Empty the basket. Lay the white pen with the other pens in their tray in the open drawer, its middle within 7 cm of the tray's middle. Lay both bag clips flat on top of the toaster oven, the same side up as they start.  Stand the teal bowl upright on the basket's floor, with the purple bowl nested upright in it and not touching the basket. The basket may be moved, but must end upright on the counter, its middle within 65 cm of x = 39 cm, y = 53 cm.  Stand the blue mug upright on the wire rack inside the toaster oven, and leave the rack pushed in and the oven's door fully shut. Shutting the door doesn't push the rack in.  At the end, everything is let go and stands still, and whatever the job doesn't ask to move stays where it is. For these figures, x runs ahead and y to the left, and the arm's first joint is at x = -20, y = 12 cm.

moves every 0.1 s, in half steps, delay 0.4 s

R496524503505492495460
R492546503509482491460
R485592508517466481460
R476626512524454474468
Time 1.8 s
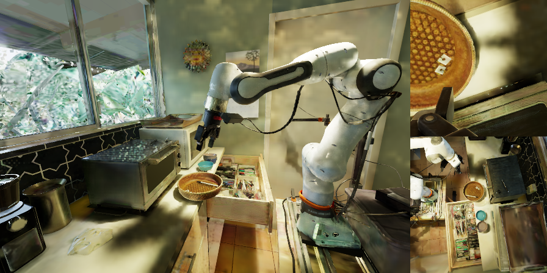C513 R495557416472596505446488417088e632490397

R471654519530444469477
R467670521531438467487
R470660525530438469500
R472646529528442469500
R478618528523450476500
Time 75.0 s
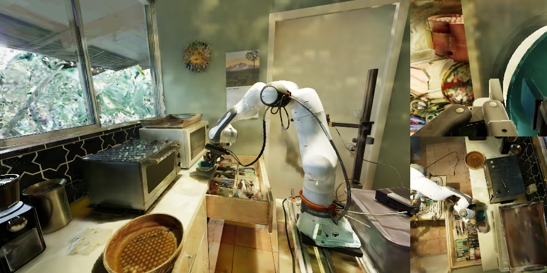C513 R507622526474596511411472535017e583500438

hold
R499476492
R498454486
R497416482
R499386478
R504366473
R507358470497500494496
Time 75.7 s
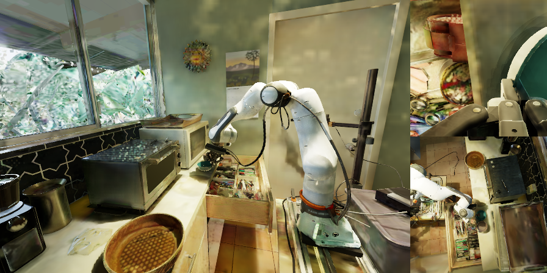C513 R507621526474596511411472535003e584500437

R507382456497498492496
R505408444497498492496
R498446423497496492496
R492474408499494492496
R484496373499490492496
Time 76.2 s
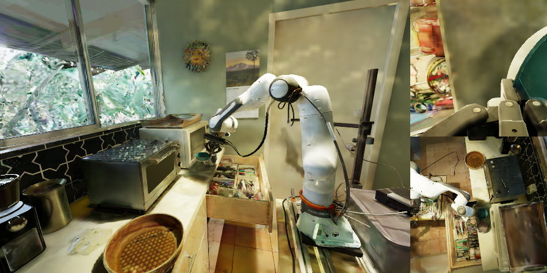C513 R504601523471595511411469534003e591495431

R479506343499488492496
R474508320499486492496
R470506308501486494496
R469504306503486495496
R468504311506486497496
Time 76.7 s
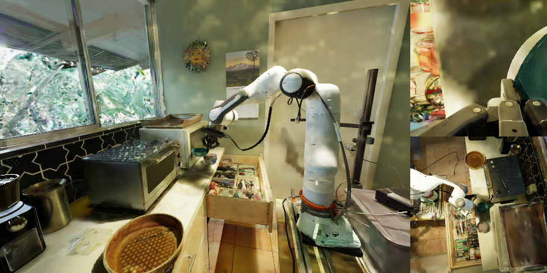C513 R498591509471595509410470531003e597491424

R469504315506486499496
R469506319506486499496
R468506321506486499496
R464506323506486499496
R462506324506486499496
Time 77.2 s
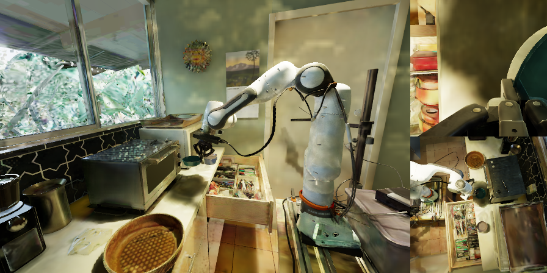C513 R488592472473596504406473521003e602489415

R458506324506486499496
R456508327504486501496
R452508327504486501496
R445510329504486499496
R437510330504486499496
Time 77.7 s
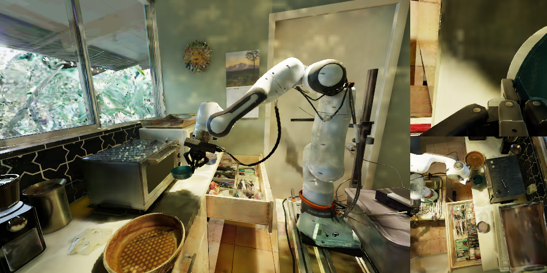C513 R479592436473596501404473510003e604488409

R431512335504486499496
R430512339502488500496
R435518358502488498496
R440524374502490498496
R445540395504490497496
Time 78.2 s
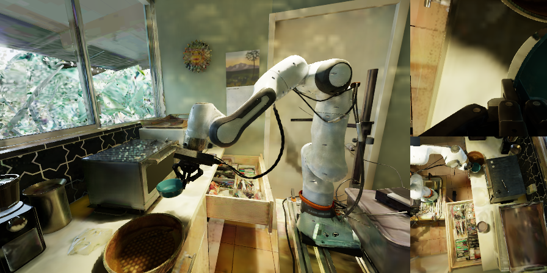C513 R471592400472596499404472499003e601489405

R451554410504492497496
R459580432504494497496
R463598445
R468600467
R475594480
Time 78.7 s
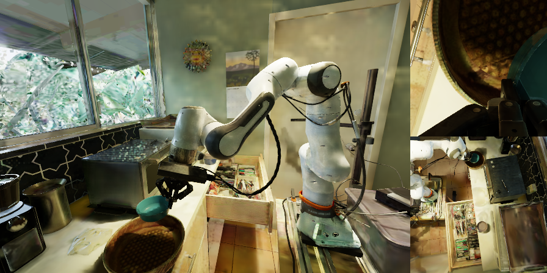C513 R463595374472596496405471491003e589492405

R479574493
R480558499
R482544501
R484536501
R486526500
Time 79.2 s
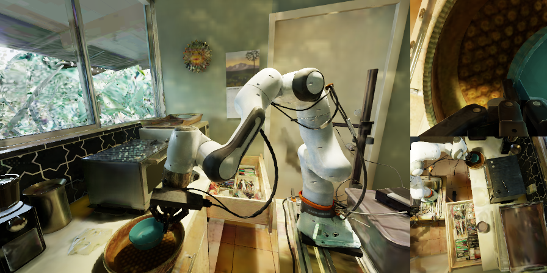C513 R460611365474596496404473489003e577497405

R488516500
R488510502
R488506502
R488506502
R488506502
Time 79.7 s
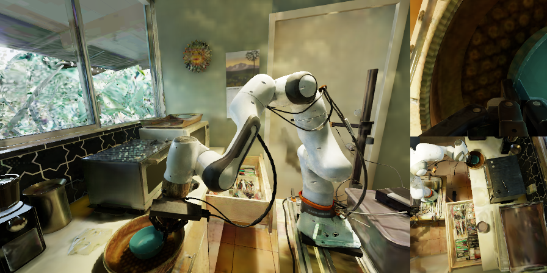C513 R460618365474596495404474489003e572499405

R490508502
R494506499
R496504501
hold
hold
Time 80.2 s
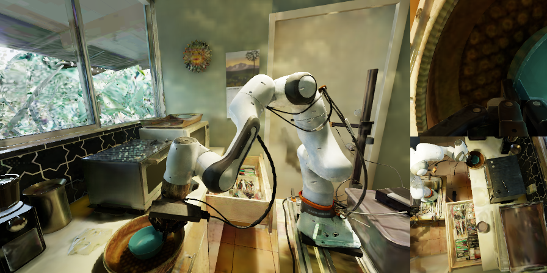C513 R459618365473596497404473489003e572500405

hold
hold
R502498500500500500528
R502498500500500500528
R502498500500500500528
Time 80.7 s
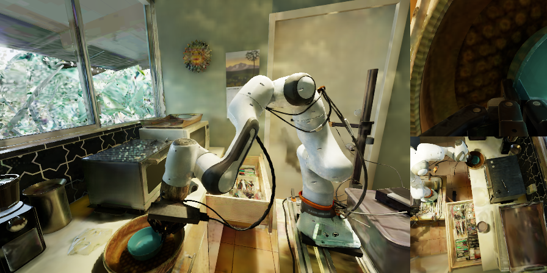C513 R458619365473596497405472489003e571500405

R502498500500500500518
R502500500500500500509
hold
hold
R508476501
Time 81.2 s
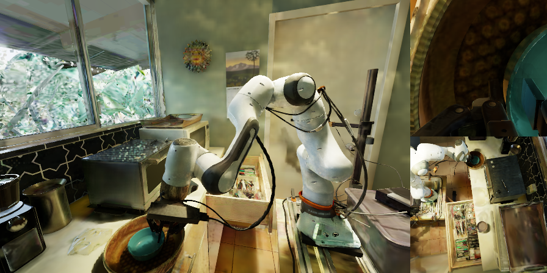C513 R458619365473596497405472489027e571500405

R514454502
R523426502500502500500
R533406503500504498500
R549392519499506494500
R560386533501508494500
R566404556501506492500
R570426574501506492500
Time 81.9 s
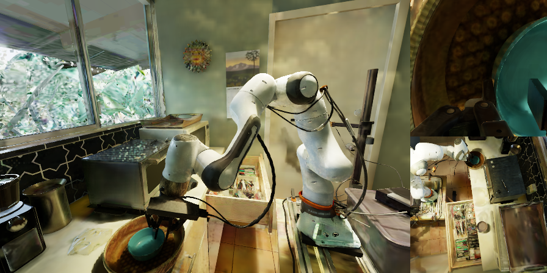C513 R457614364470595497405470490031e574499405

R574456596501506492500
R574478610501506492500
R579494639499508492500
R584500661499508492500
R587500679499510494500
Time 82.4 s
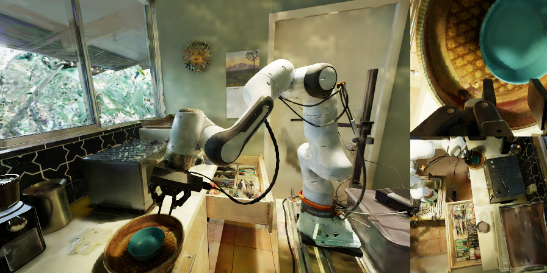C513 R461595371469595499405469495031e587492404

R588498685499510496500
R590496682498510498500
R589496678498510498500
R587498677496508499500
R582498673496508501500
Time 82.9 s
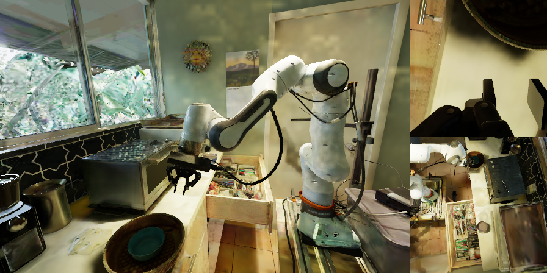C513 R470593398472596502404472502031e599489406

R580500672496508501500
R577500670496508501500
R575500668496508501500
R573500667496508499500
R571500667496510499500
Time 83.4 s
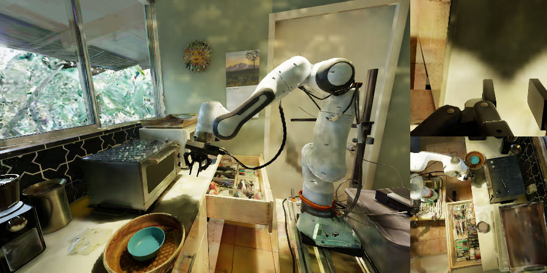C513 R483591435473596505404472510031e609488408

R567500668494510499500
R559498669494508499500
R553500672494508499500
R552502674491508497500
R550504674491508497500
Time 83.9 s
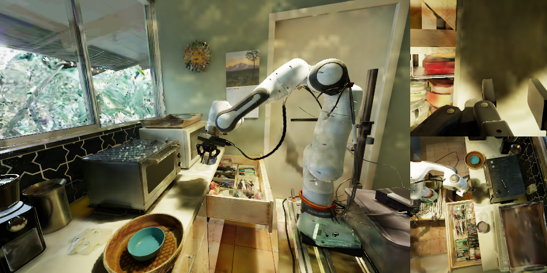C513 R496591470473596508406471518031e611488411

R546506677491508497500
R544506679491506497500
R541506672491506497500
R537506668492506499500
R530506649492504499500
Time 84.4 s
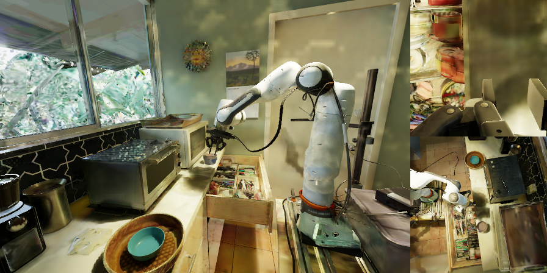C513 R509589504473596511408471526031e606489418

R523508634492504499500
R515512611492502499500
R509518594492502501500
R499534573492500501500
R493548560492498501500
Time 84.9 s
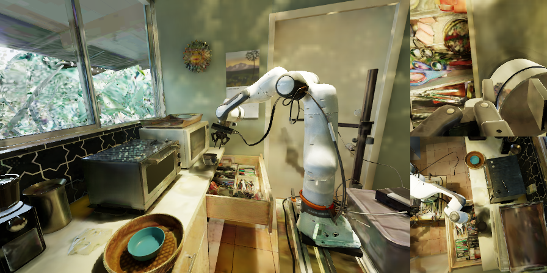C513 R519589535475596513410472533031e597493430

R488550538492496501500
R484548525492496503500
R484532513492494503500
R487518508495496505500
R491506506495496505500
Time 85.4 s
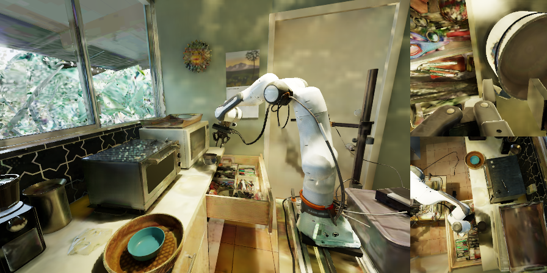C513 R522593551476596514411473536031e590498439

R492502503495496505500
R494500501495496505500
R494502501495496505500
R498504498495496505500
R498504498496498503500
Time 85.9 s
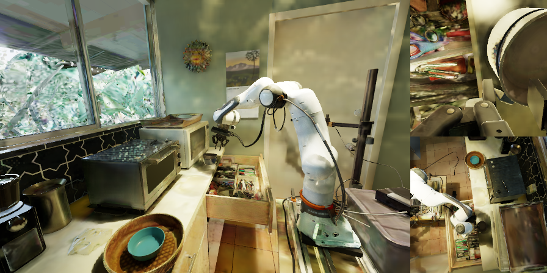C513 R521598553477597513411474536031e586501442

R498504498
R497502496
R497500496
hold
hold
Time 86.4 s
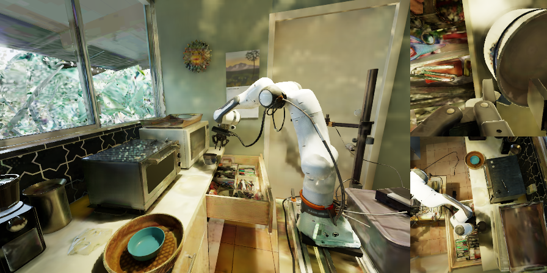C513 R520598554475596511411472536031e586501443

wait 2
R498516502
R494532503
R489550506
R485564510
R484562515
R485556519
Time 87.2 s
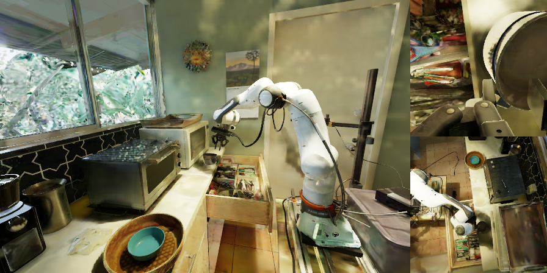C513 R520599553475596510411473535031e586502444

R485544519
R487534518
R489520518507500503500
R492510515507500503500
R494502515506500501500
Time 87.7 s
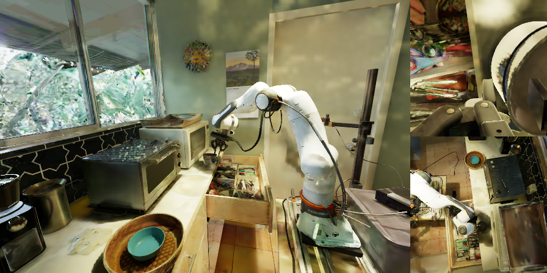C513 R518609553475597508410474536031e583505446

R496500515
R496500513
R496502511
R498502511
R499504506
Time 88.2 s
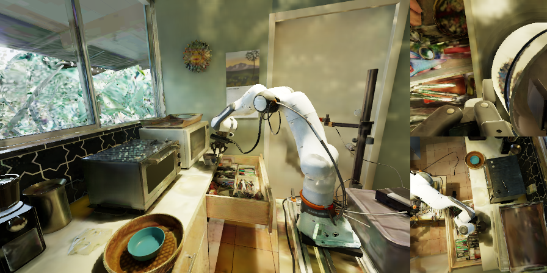C513 R517612553475597508410474536031e581506448

R501502504
hold
hold
hold
R502498498500500500468
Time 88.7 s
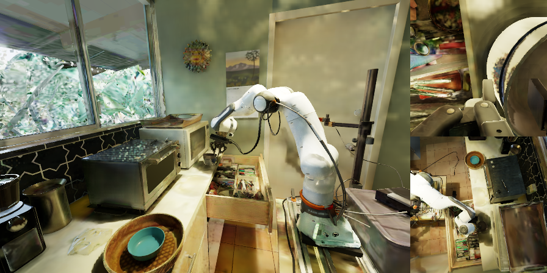C513 R516612555475596510411473536031e581507448

R502500498500500500468
R502500498500500500470
R502500498500500500481
R502500498500500500490
hold
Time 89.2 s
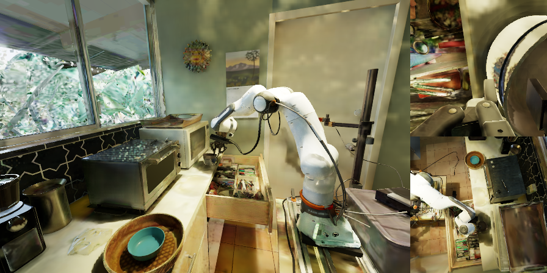C513 R516612555475596510411473536024e581507448

hold
R502478498
R502456498
R501424496
R503398493
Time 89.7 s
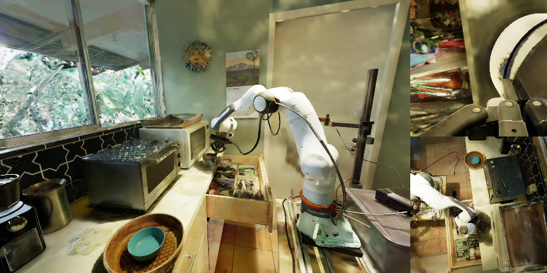C513 R516612555475596510411473535004e581507448

R502390475
R502392459493500497496
R496416438493498497496
R492438422493498495496
R485466395495496495496
R482486371495496495496
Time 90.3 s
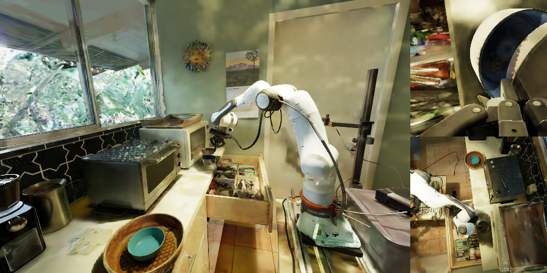C513 R515600556473595512411470533004e584504445

R474498338495494495496
R469498319497492496496
R467498303498492498496
R466496297500490498496
R470496296500490500496
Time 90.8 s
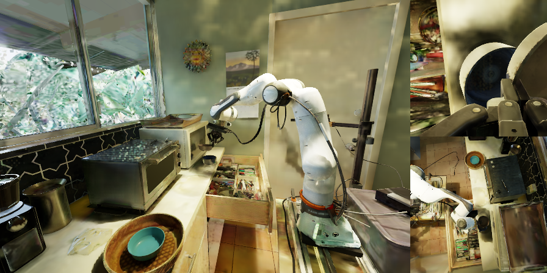C513 R509590542473596510409471530004e588498437

R472496298500492500496
R473496302500492500496
R473498306502492500496
R472498308502492500496
R470498310502492500496
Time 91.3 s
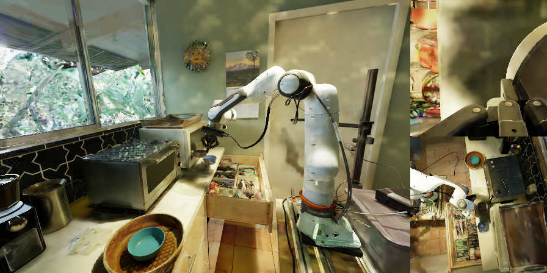C513 R498590508473596506406472522004e596492424

R468498313502492500496
R467498317502492500496
R465500319502492500496
R464500321500492500496
R462500324500492500496
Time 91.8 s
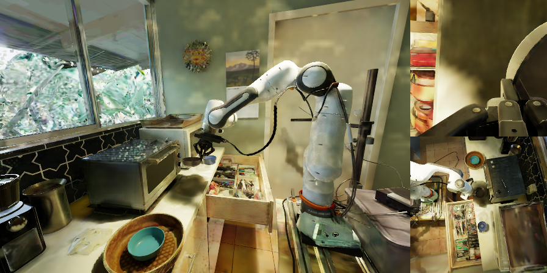C513 R488590472472596503405472513004e604488414

R460500326502492500496
R459500328502492500496
R454502327502492500496
R449502328502492500496
R438502328500492498496
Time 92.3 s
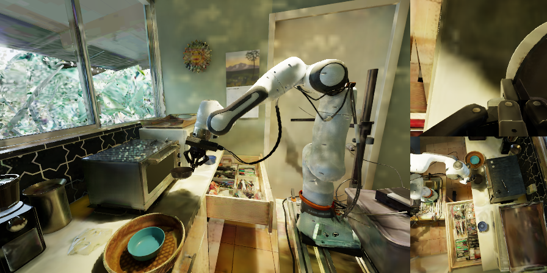C513 R479590436472596500404472504004e605488409

R435504334500494498496
R433504343500494498496
R440508362500494498496
R444508377499496496496
R452516398499496496496
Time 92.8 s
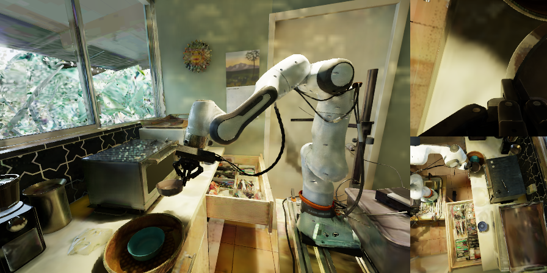C513 R472590401471596499404471496004e602489405

R458524413
R464546429501500494496
R470564440
R475582457
R478592473
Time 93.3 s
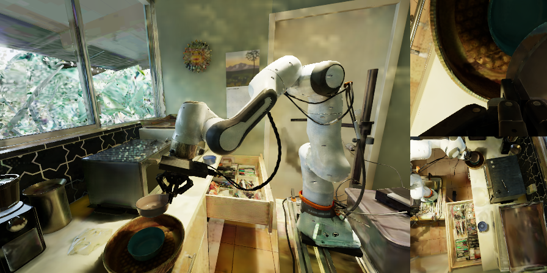C513 R463591375470595497405470489004e592491404

R482584487
R483570495
R488554498
R490542502
R492534501
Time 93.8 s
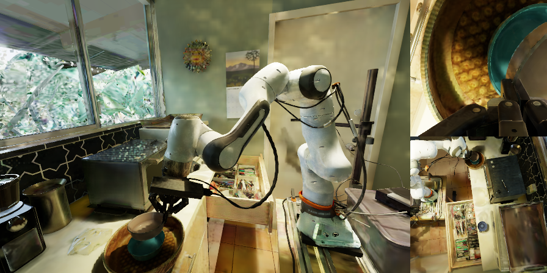C513 R460603366473596497405472487004e581495404

R494532503
R494522503
R496516503
R496510503
R496506503
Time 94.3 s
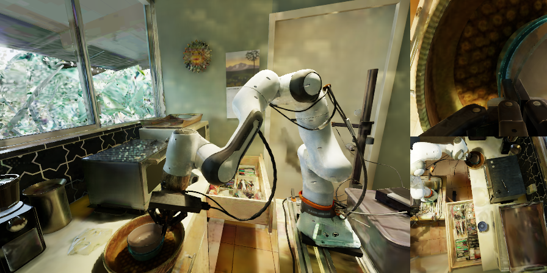C513 R459612365473596496405473488004e575498405

R496504503
R497506505
R498504502
R498504502
hold
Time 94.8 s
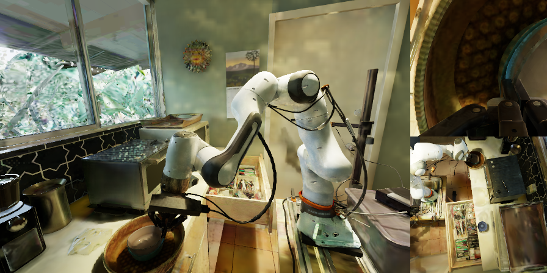C513 R459614365473596496405473488004e574498405

hold
R498500500500498500516
R498498500500498500516
R500498500500498500516
R500498500500498500507
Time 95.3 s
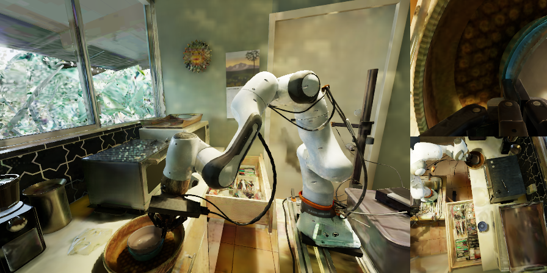C513 R459614365473596497404473489004e574499404

hold
hold
R506476501
R512454502
R519438503
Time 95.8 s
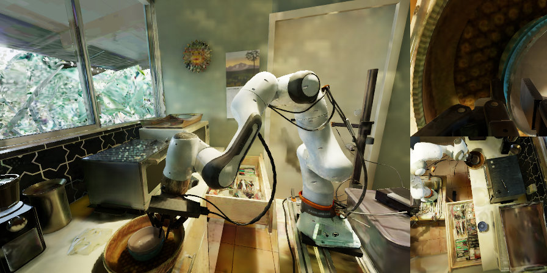C513 R458614365472596497404472489020e574498404

R527428504
R536420512497504494500
R544414521495506493500
R548392549493508491500
R552374571490510489500
R549364608488512490500
R545364631488512490500
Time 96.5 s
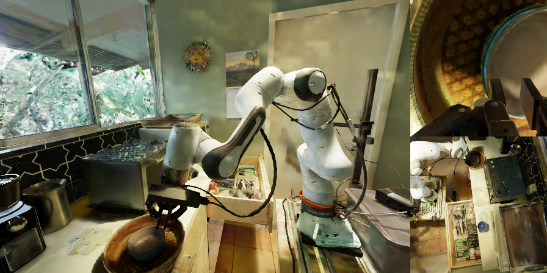C513 R458604365470595497405470489020e580496404

R534376651486512490500
R525388660484512488500
R519398659482512489500
R512402656482512489500
R508404653480510489500
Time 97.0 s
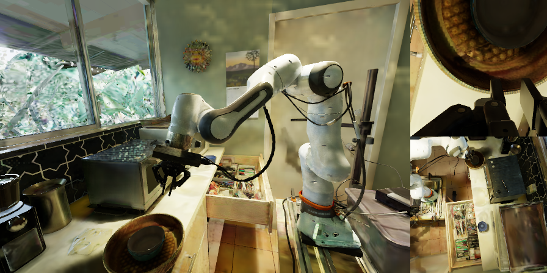C513 R461582383471596494404471498020e593490405

R503406649480510489500
R491424649478510491500
R479444651478510491500
R467478639478508491500
R457502626478506491500
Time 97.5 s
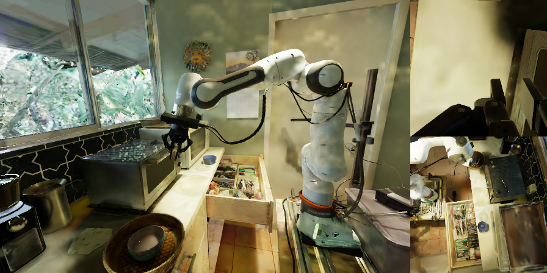C513 R463562417474596490404475510020e598489409

R455518598480504491500
R456524578483504493500
R463518550485502494500
R473510533485500496500
R483500511488498498500
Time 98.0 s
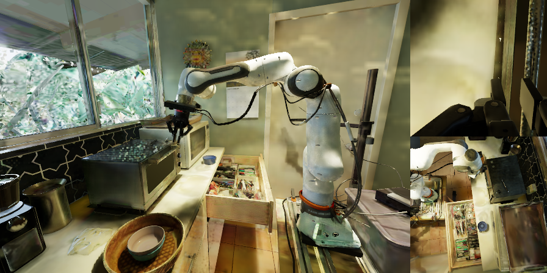C513 R460554447475596486404478520020e591492417

R491492497488498498500
R498490488489496498500
R502488486489496498500
R504490485489496498500
R504492485489498498500
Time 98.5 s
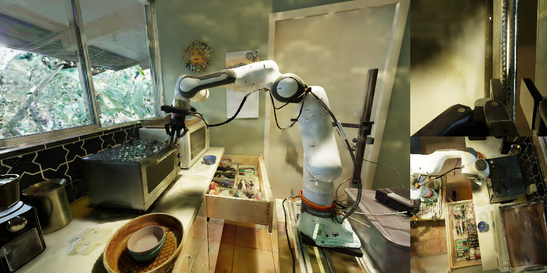C513 R455559459477596484405481523020e581496423

R503496491492498499500
R499498496
hold
hold
hold
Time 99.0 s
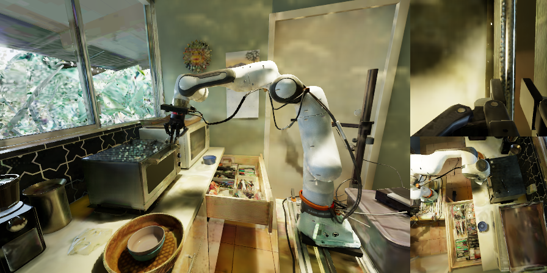C513 R455558457478596481404482523020e580497424

hold
hold
hold
R502500498500500500524
R502500498500500500524
